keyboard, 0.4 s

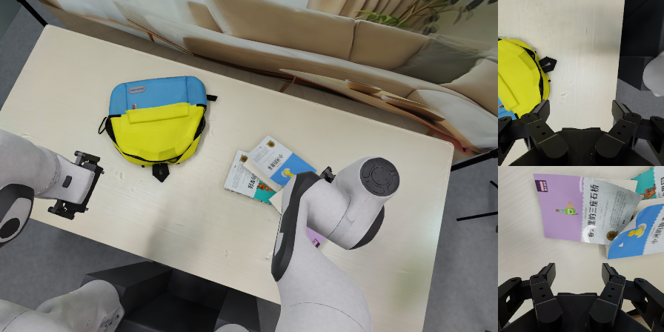R 247 825 130, 7 99 8, -69 -1 73, 64. L -374 701 115, 0 100 0, -30 0 -95, 85. Camera 1003, 0 97 24, 100 0 0

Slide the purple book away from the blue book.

R> d4 f42 w9
